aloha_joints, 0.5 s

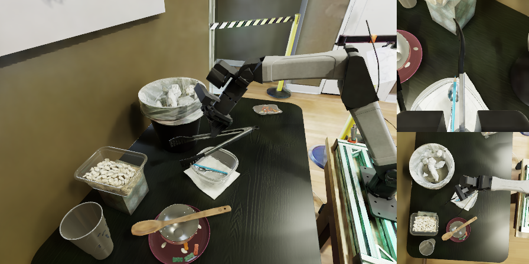R joints 0 127 117 -49 -20 -31, 524 34 202, 49 34 -80, 59 -81 2, 5. Camera 346 560 637, 33 -72 -61, -92 -39 -4
[-0.005, 2.215, 2.041, -0.849, -0.349, -0.546, 0.06]

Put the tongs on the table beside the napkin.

[-0.068, 2.102, 1.828, -0.751, -0.340, -0.525, 0.00]
